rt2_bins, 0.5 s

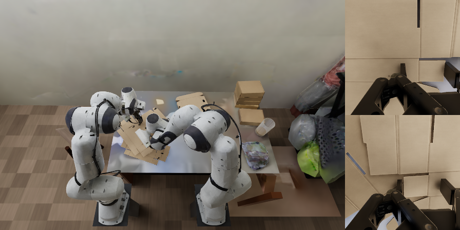R 401 83 14, 8 7 -99, 76 64 11, 61. L 552 210 12, -9 -7 -99, 77 63 -11, 60. Camera -142 -31 1247, 52 -2 -86, 0 -100 2

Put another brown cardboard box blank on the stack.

0 128 129 128 129 128 128 81 125 125 128 128 128 128 81
